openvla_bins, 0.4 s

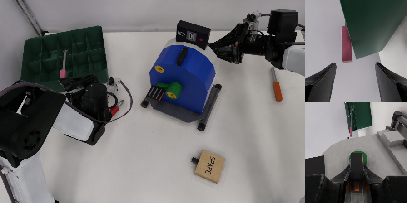R 177 -159 692, -85 -21 47, 28 57 77, 16. L -281 -46 755, -57 -58 59, 5 69 73, 60. Camera 703, -5 -50 -86

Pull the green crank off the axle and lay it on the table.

128 128 128 128 128 128 11 150 131 97 140 157 139 179
